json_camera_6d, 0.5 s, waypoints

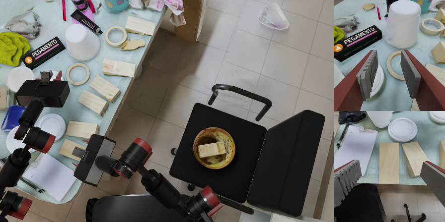R -284 140 939, -60 -4 80, 37 -90 23, 70. L -400 -131 1013, 2 -64 77, 100 4 0, 26. Camera 1080, 0 -25 -97
{"right": {"position": [-0.284, 0.140, 0.939], "rotation": [-0.713, -0.434, -0.551, 0.368, -0.900, 0.233], "gripper": 0.070}, "left": {"position": [-0.400, -0.131, 1.013], "rotation": [0.031, -0.767, -0.641, 0.999, 0.036, 0.005], "gripper": 0.026}}

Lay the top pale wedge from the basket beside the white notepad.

{"done": true}
